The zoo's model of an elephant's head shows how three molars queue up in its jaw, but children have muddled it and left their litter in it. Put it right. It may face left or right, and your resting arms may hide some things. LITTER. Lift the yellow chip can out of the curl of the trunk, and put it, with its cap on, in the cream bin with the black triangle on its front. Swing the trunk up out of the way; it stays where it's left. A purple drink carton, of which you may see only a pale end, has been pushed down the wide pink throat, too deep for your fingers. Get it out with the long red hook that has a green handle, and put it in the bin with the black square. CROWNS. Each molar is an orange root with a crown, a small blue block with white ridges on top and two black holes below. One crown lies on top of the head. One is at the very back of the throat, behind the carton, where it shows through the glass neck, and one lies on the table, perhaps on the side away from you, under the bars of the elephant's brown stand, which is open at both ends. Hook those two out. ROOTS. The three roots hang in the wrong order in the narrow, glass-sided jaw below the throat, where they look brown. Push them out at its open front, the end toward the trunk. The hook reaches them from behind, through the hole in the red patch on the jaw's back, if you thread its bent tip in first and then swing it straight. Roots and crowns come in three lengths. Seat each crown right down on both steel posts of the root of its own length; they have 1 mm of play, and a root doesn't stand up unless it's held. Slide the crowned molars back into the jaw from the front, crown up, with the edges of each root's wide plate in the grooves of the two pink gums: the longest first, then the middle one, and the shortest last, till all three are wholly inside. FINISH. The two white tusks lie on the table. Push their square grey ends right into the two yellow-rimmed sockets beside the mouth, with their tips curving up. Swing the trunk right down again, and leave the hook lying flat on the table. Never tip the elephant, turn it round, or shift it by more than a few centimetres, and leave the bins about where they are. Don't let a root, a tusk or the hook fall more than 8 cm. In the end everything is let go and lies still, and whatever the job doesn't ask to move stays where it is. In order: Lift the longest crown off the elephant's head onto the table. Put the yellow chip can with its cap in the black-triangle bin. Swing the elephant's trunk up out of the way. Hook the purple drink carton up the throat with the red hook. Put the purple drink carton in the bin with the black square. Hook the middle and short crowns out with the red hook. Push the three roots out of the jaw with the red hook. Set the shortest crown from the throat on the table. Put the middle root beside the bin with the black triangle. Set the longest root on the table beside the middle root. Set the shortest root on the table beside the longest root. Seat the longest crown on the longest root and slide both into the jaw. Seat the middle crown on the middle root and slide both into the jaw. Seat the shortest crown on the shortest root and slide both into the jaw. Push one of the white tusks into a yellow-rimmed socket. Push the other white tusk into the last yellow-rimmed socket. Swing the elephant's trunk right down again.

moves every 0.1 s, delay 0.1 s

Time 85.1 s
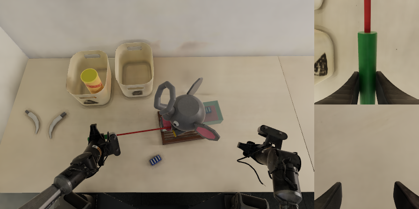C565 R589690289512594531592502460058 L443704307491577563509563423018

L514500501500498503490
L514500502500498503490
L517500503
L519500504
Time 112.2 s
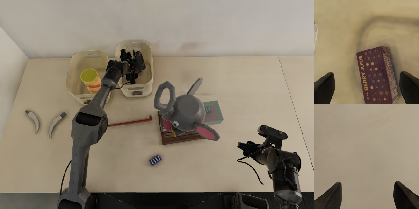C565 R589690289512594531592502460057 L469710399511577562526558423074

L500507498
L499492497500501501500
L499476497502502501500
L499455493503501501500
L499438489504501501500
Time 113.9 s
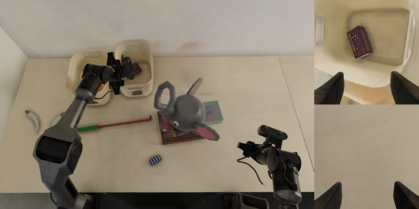C565 R589690289512594531592502460057 L461681368512582557512555418053

L479506462494503504500
L484505470495503503500
L483506472495503502500
L480508469494502502500
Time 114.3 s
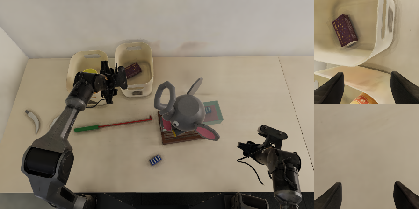C565 R589690289512594531592502460057 L455683357510585552507552415053

L476510465493502502500
L482508472495501502500
L482509473494501502500
L478512472494500501500
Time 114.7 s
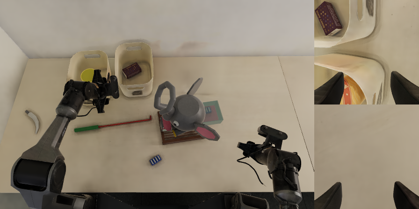C565 R589690289512594531592502460057 L447685348508588547506547412053

L475514469493500501500
L480512475494500501500
L480513477493499500500
L476515477492498500500
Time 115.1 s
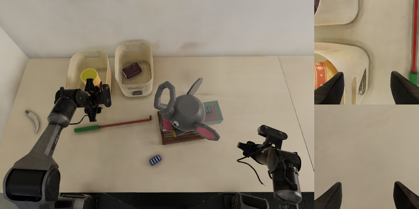C565 R589690289512594531592502460057 L439690339506591542506541409053

L472519474491497500500
L479515479493498500500
L479516481492498500500
L476519482491498499500
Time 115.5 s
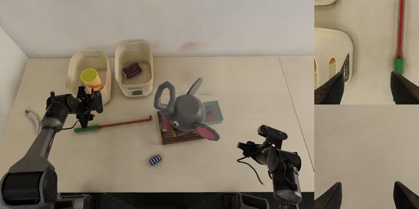C565 R589690289512594531592502460057 L431695333504593536509535407053

L472523481489497499500
L479521484490498499500
L479525485489499498500
L476528485488500498500
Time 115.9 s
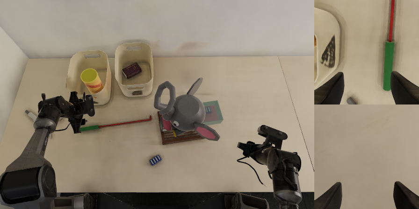C565 R589690289512594531592502460057 L422700329502596529513528405053

L474531484486500498500
L480526486488500498500
L485523488489501498500
L486519490491502498500
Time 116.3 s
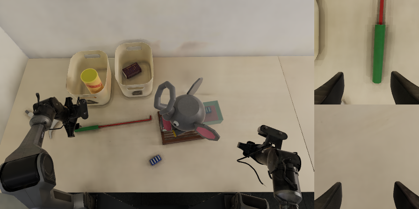C565 R589690289512594531592502460057 L414708325503598518516517403053

L487517492492503498500
L489515492492503499500
L492513493493503499500
L493511494494503499500
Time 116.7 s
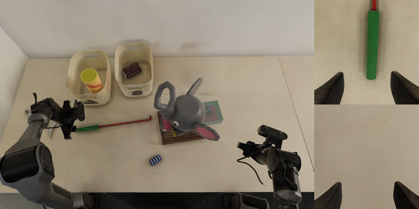C565 R589690289512594531592502460057 L410713323504599511515511402053

L494509495494502499500
L494508495495502499500
L495508495495502499500
L495509494495502498500
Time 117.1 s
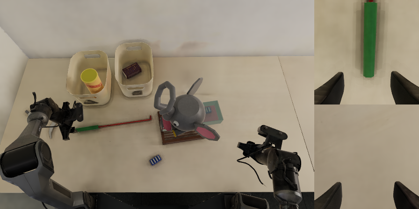C565 R589690289512594531592502460057 L407716322504600508515507401053

L496507495495502499500
L498505496496502499500
L500503497497502499500
L501502497497502499500
